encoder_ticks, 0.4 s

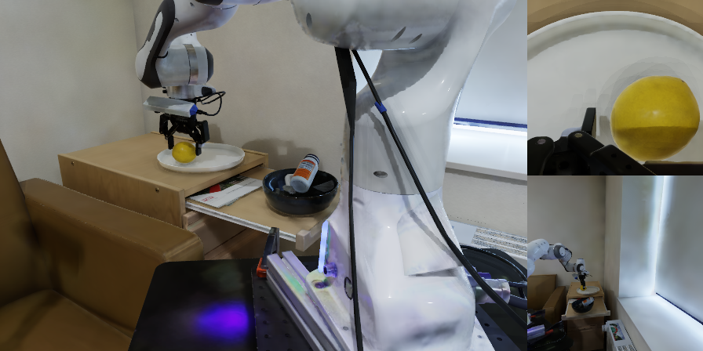R joints 27 65 -5 -63 6 136 45, 727 320 79, 13 5 -99, 43 90 10, 84. Camera -412 173 412, 94 -7 -34, -7 -100 0
2359,2786,1988,1326,2118,3591,2565,84

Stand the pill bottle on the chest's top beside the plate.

2356,2742,1990,1282,2121,3587,2558,84
